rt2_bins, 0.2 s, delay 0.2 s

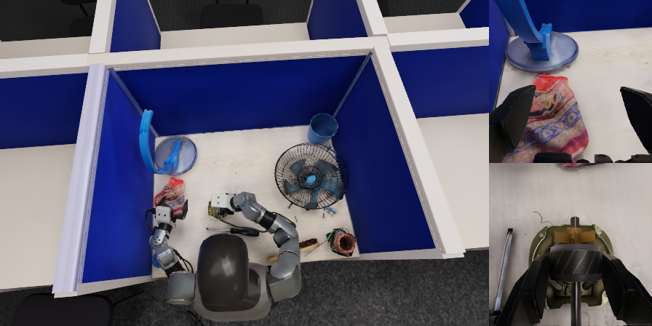R 268 62 49, 5 65 -76, 100 -9 -2, 44. L 290 223 96, 93 -22 -29, -22 -97 3, 82. Camera 55 -37 1101, 35 -1 -94, -4 -100 0

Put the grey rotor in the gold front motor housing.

0 128 128 124 128 128 128 255 128 128 128 128 128 128 0
